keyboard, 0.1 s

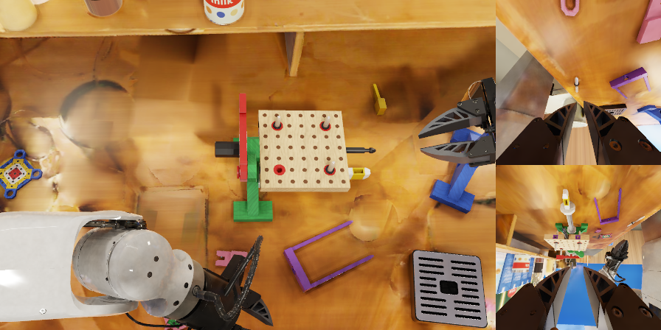R 258 559 296, -89 45 0, 0 2 -100, 21. L 23 695 59, 62 76 -20, 31 0 95, 21. Camera 784, 0 91 42, 100 0 0

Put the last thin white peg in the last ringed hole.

L> f3 s2
